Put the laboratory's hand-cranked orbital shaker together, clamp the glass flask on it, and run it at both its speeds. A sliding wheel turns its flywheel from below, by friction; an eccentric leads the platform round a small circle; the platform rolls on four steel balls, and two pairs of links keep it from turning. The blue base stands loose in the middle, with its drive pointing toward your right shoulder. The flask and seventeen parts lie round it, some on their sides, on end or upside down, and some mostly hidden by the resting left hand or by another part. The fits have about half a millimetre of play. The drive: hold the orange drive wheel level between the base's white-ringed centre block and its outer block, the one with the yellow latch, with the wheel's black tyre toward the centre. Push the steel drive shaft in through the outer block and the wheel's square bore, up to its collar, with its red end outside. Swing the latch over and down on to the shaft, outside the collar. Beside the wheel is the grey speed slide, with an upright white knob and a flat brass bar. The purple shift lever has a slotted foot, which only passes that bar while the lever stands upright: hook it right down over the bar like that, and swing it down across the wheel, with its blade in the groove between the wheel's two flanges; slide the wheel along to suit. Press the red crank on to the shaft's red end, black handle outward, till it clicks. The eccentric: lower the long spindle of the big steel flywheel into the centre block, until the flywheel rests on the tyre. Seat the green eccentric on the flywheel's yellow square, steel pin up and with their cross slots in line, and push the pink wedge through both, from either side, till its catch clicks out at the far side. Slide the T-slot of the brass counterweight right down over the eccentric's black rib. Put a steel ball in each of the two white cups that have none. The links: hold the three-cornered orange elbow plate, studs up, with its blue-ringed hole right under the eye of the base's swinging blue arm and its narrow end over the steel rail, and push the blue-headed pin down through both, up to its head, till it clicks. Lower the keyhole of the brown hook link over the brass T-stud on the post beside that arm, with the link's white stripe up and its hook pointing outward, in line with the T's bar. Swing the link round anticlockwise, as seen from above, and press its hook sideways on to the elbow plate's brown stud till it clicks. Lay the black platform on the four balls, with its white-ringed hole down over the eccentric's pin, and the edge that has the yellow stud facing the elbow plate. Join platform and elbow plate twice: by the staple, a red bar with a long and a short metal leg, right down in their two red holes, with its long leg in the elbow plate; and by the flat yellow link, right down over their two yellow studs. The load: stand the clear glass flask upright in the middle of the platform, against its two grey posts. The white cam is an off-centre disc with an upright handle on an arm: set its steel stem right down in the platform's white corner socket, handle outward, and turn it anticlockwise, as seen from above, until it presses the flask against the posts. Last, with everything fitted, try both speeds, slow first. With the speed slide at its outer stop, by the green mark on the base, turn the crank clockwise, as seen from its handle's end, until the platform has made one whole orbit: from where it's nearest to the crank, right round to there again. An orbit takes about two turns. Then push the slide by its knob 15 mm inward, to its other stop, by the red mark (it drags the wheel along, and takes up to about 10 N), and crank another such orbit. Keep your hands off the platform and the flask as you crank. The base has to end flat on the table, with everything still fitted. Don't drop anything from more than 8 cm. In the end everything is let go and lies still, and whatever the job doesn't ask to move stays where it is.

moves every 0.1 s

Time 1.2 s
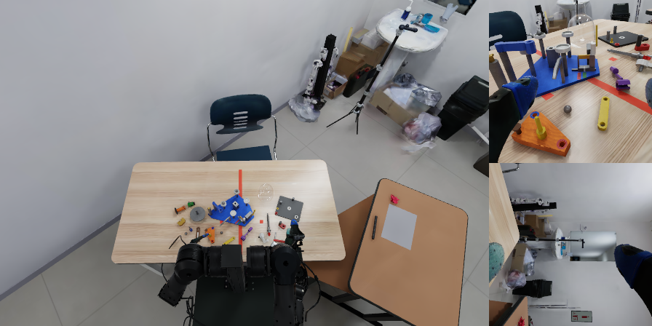C558 R549770343498502600504400502095e532746245 L464814336569494572573506431094e429769273

R500502505503504507460 L494496504494497503500
R500505510505508513460 L490493508487493506500
R500506513506510517460e502516508 L485486511486492507500
R501507513506511518474e506515508 L485484511486493506500
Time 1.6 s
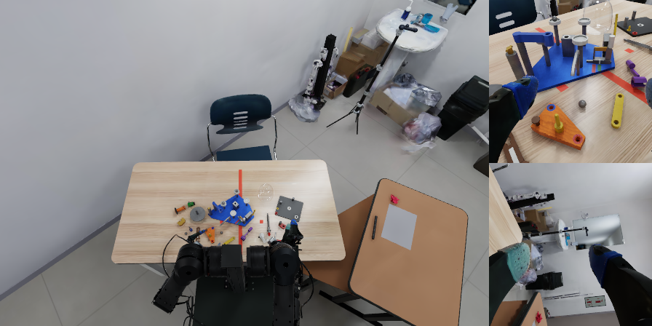C558 R550772346509496600520402495046e531750247 L459811341561511578579502438094e425764268

R498507513505508518486 L483480516487494506500
R497507512504508517500 L483479518487494506500
R499505507502505511500 L489485511492497504500
R499507506501505511500e513506504 L490486511492497504500
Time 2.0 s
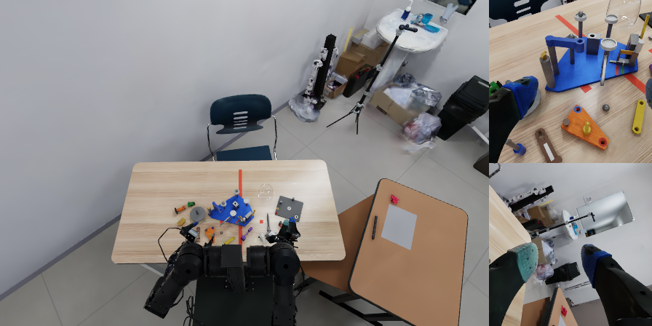C558 R549774350519494598538408487037e531755250 L453804349553527581584500445094e421758265

R499508508500506514500e517507506 L484486515488494505500
R495506508500503511500 L488484513493496503500
R497506508500504512500 L489485513492497504500
R498509509500506516500 L484486516487494506500
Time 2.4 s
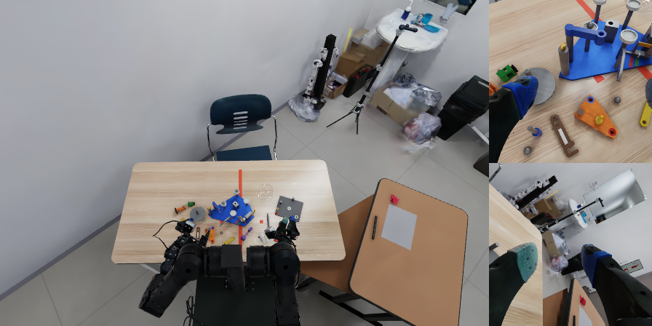C558 R549776353526497597552416484037e535758252 L446800354544543579588497453094e418755265

R498507507500504512500e508507507 L489484514494496505500
R498508507498504512500e512507507 L492485513494497505500
R497510509497504515500 L488487515488495506500
R496511510497504519500 L487481519488494507500
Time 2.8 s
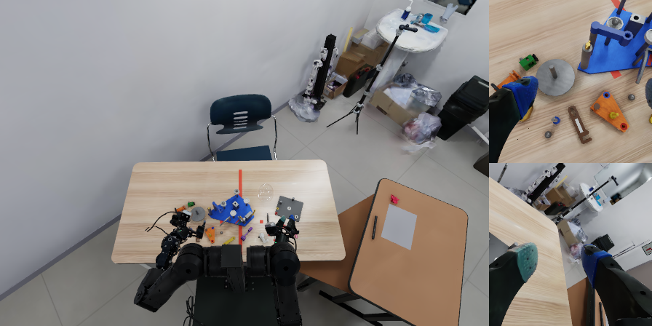C558 R549780356531506595566427483037e537761255 L440795360533558575592498461094e414753269

R496510510496504519500 L489481517489494507500
R496512509495504519500e509509511 L496488510494497504500
R495511509494503519500e514509512 L501492506
R494512509493501517500 L502499501
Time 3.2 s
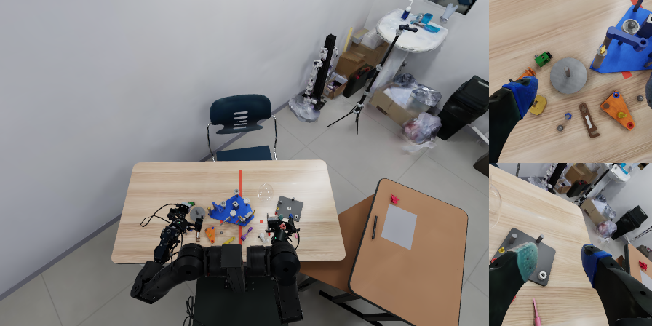C558 R548786359533523592582446484037e539764259 L438791363526564572594500465094e411752274

R494511509492501517500
R495513508490501516500
R495512507490501516500e510509514
R495513506489500515500e513508515
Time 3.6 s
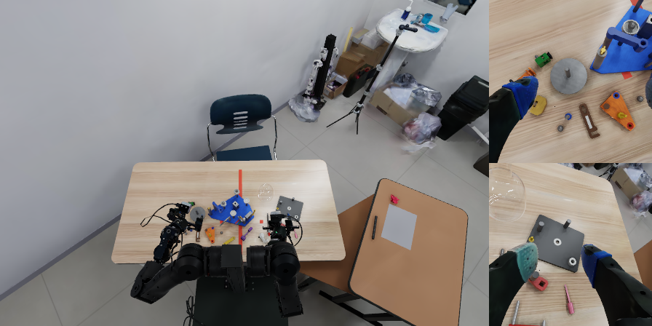C558 R545793361526544586593465490037e540768263 L438790364526564572594500465094e411752274

R495513506488498514500
R495513505488498513500
R496513504487499512500
R495514502486498512500
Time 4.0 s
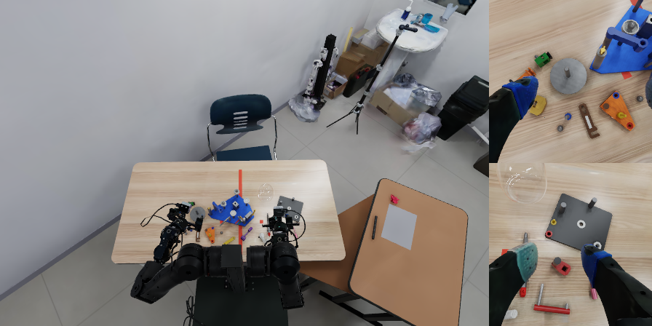C558 R543799362514564576598482497037e543771270 L438791363526564572594500465094e411752274

R496515501486498511500
R496516500485498510500
R495517499484497510500
R496517498483497509500
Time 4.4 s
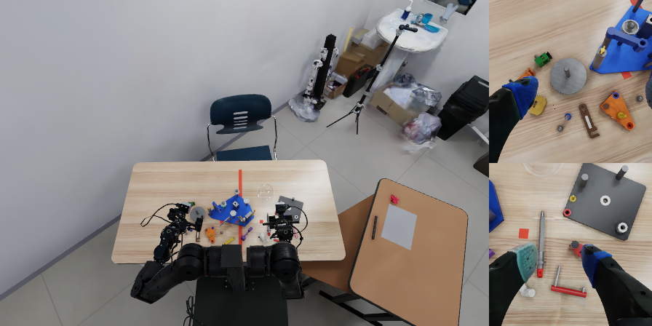C558 R541806361501580560600497503037e544775278 L438791363527564572594500465094e411752274

R496517497483498508500
R496517496483498508500
R495517495482498507500
R496517493482498506500e514500523
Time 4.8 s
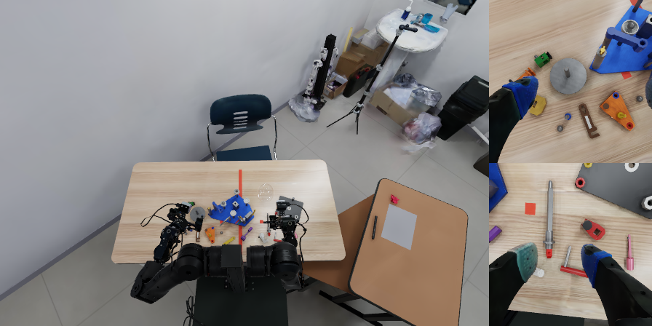C558 R539813359490592538600509504037e547776287 L438791363527564572594500465094e411752274

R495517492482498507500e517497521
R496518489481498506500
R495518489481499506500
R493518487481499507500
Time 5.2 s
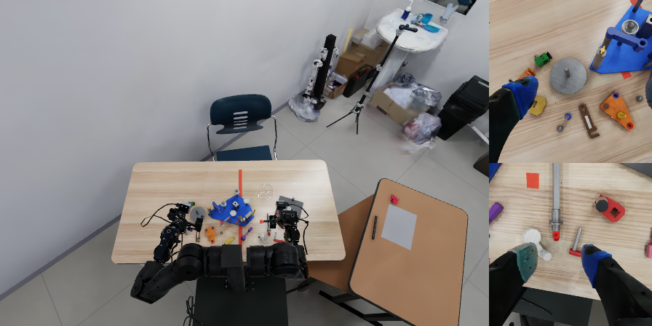C558 R537819355480597514598519503037e551775294 L438791363527564572594500465094e411752274

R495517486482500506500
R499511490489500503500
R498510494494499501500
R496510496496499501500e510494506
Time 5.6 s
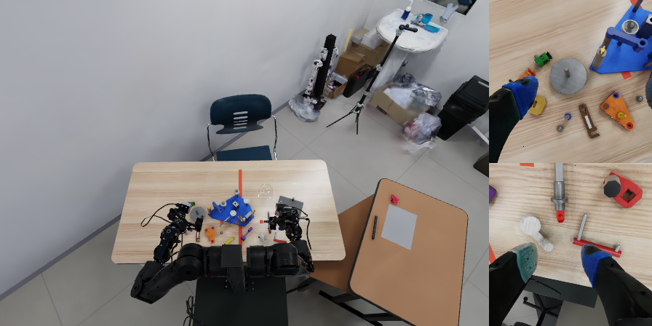C558 R536824351476597500597524499037e556773298 L438791363527564572594500465094e411752274

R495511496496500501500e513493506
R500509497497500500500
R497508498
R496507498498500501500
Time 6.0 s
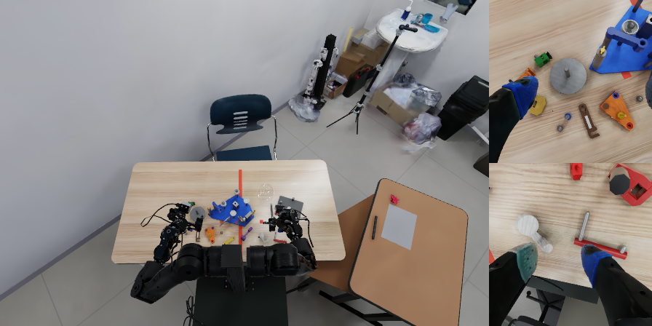C558 R536827350476597496597524498037e559771300 L438791363527564572594500465094e411752274

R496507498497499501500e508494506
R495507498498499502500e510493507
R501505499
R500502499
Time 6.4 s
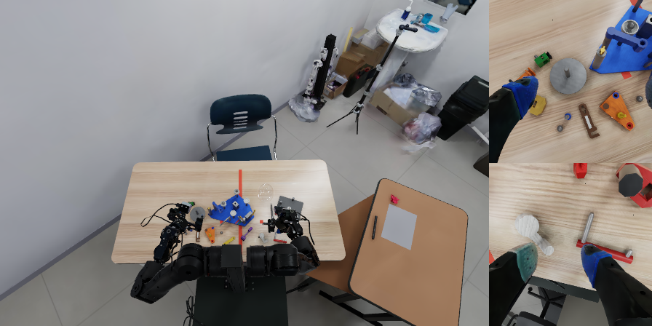C558 R535829349474596494597526498037e561770301 L438791363527564572594500465094e411752274

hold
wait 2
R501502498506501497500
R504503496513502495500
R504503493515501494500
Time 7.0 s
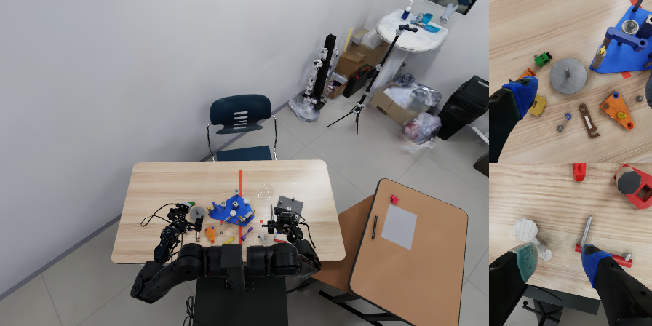C558 R535830349478597505597522499037e562769296 L438791363527564572594500465094e411752274

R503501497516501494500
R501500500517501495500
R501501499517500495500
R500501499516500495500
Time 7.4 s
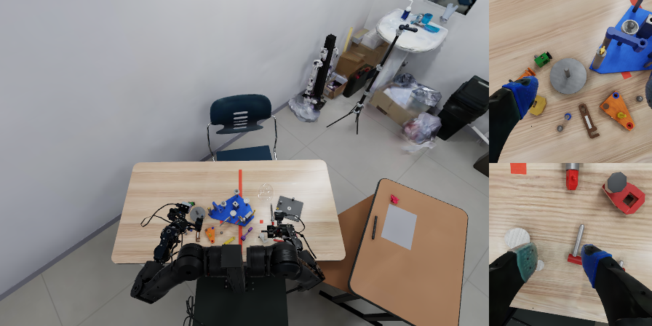C558 R536831350485594529599515503037e563768286 L438791363527564572594500465094e411752274

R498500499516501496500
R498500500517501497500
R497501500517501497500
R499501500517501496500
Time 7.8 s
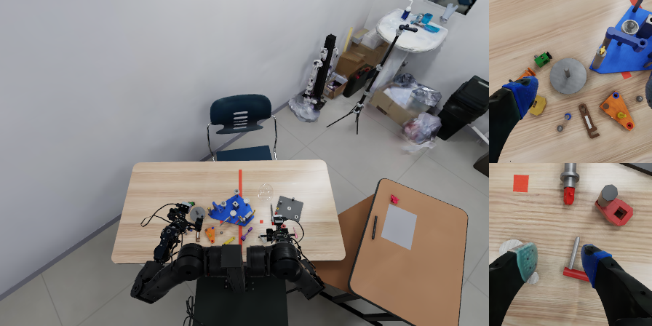C558 R536830352491584553600508504037e562767278 L438791363527564572594500465094e411752274

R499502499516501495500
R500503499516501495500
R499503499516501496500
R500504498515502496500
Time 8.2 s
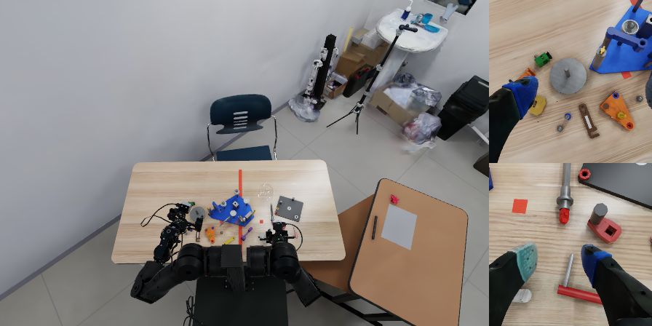C558 R537829354497568573600500503037e558767273 L438791363527564572594500465094e411752274

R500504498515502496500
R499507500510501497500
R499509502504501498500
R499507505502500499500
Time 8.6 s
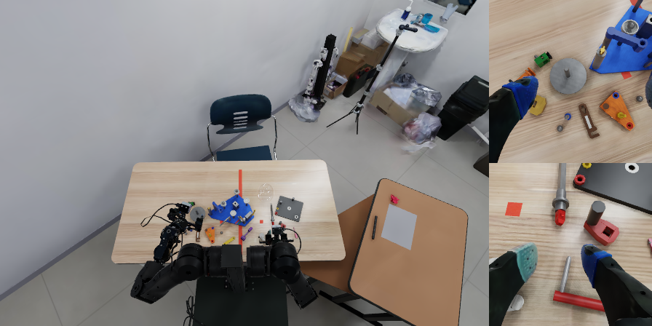C558 R538832354501559580600496501037e554768272 L438791363527564572594500465094e411752274

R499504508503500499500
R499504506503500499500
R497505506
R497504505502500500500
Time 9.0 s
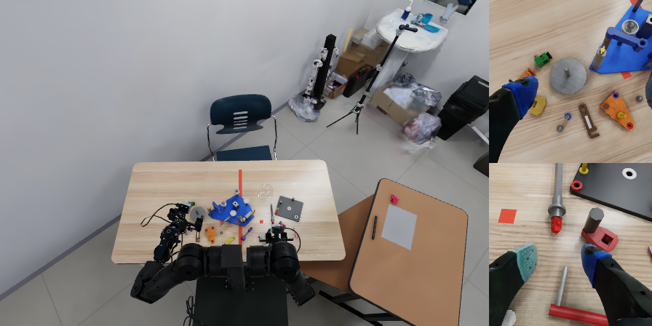C558 R538833357503556583600495500037e553770274 L438791363527564572594500465094e411752274

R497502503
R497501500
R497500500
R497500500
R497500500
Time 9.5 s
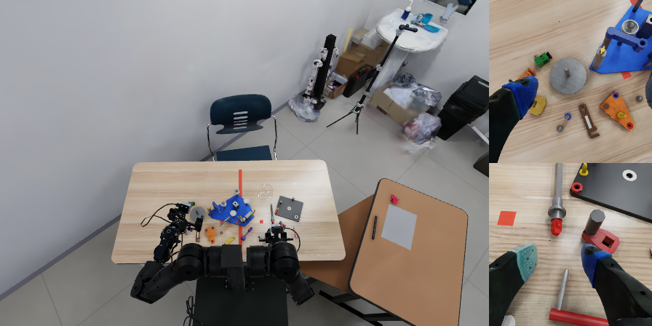C558 R538833357503556583600495500037e552770274 L438791363527564572594500465094e411752274

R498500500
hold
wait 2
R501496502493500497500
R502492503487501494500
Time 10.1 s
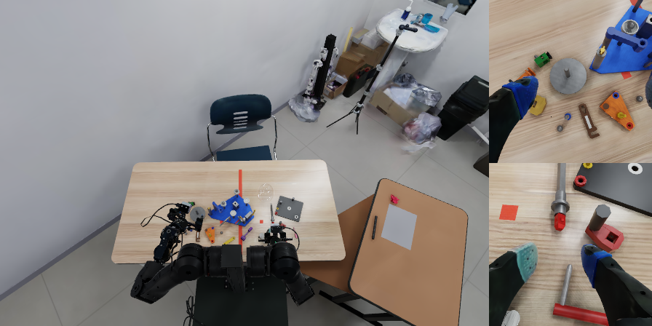C558 R538834356504562579600493500037e552770275 L438791363527564572594500465094e411752274

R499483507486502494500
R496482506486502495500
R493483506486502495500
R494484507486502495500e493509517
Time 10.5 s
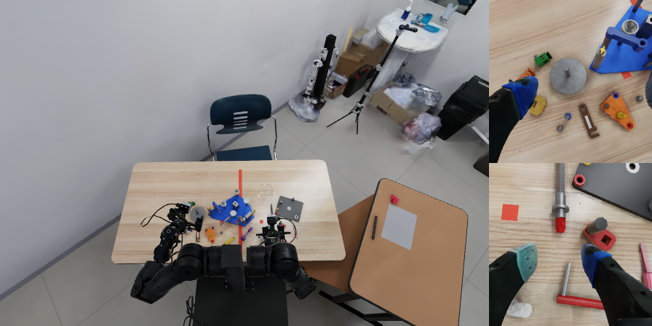C558 R536829357512577563599484500037e554772280 L438791363527564572594500465094e411752274

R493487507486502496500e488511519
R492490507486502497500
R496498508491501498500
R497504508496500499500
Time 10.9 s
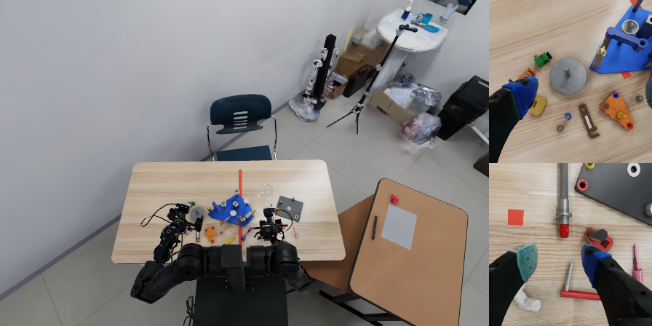C558 R534826361517585551598480501037e551775288 L438791363527564572594500465094e411752274

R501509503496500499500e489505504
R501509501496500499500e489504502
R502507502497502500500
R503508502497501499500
